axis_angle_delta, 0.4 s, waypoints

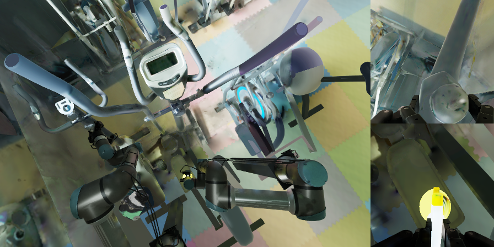R 189 147 401, 0 0 -100, -53 -85 0, 18. L 853 487 870, 80 20 -57, -42 87 -28, 73. Camera 357 71 2074, 16 -10 -98, -52 -85 0

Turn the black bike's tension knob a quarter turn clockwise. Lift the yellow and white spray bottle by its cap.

right position: 0.0 0.0 3.1; rotation: 0.19 -0.06 -0.98 0.1; gripper: 0.0
left position: -0.4 -0.5 -0.8; rotation: 0.80 0.19 -0.57 41.6; gripper: 7.2
